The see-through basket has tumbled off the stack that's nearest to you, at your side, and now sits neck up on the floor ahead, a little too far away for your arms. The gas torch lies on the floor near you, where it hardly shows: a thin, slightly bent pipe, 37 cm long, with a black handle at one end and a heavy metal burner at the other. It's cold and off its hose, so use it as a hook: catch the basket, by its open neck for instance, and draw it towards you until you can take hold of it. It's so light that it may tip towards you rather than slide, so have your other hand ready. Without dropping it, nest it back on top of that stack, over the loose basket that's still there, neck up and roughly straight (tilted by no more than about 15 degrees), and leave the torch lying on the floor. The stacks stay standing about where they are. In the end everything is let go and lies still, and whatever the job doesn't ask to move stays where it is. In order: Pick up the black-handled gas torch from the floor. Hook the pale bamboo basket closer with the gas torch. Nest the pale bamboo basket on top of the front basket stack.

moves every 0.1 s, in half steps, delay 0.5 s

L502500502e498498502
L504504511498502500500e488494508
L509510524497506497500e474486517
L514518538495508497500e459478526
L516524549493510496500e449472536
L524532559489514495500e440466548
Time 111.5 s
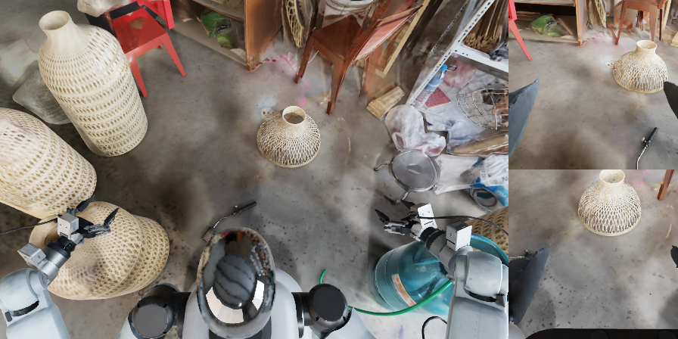C564 R607710322470557577593500536092e602681180 L384711324539528588591500459093e387724182

L530542566485514495500e433460561
L539552574482514496500e431456573
L548566578480516496500e430452585
L556580580478518497500e431448599
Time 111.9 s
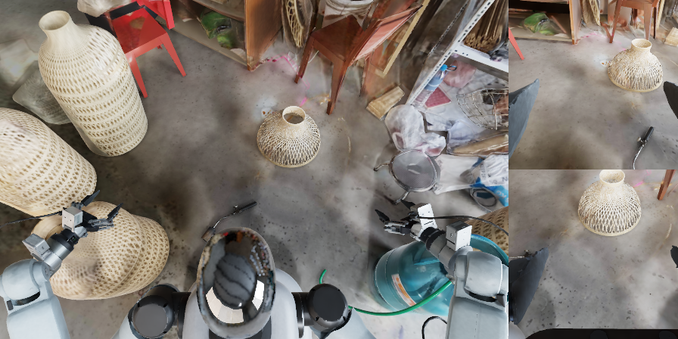C564 R607710322470557577593500536092e602681180 L387713329543530585589498455093e382722186

L562596579474518498500e436446613
L571608577471518500500e443446627
L577624568471516504500e455448638
L581640559468516507500e468452646
